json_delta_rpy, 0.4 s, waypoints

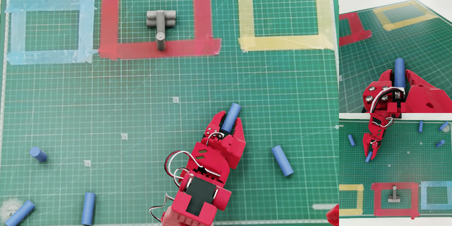R 215 -84 16, 77 -33 -54, -40 -92 -1, 20. Camera -10 1 871, 26 1 -96, 0 -100 -1

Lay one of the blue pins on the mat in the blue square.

{"arm": {"position": {"x": -3.7, "y": 2.4, "z": -3.1}, "rotation": {"roll": -1.2, "pitch": -2.8, "yaw": 0.0}, "grip": 0.06}}
